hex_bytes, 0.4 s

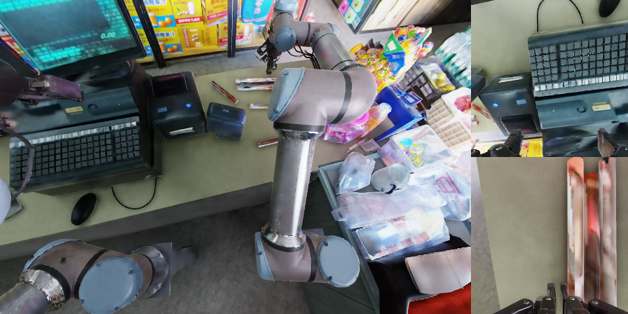R 198 717 774, 0 100 1, 7 1 -100, 8. L -355 339 270, -3 88 48, -100 1 -8, 87. Camera 761, 4 92 39, 100 -4 0

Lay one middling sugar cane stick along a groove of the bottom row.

80CD778127FF80086F7A6800800800800800800013
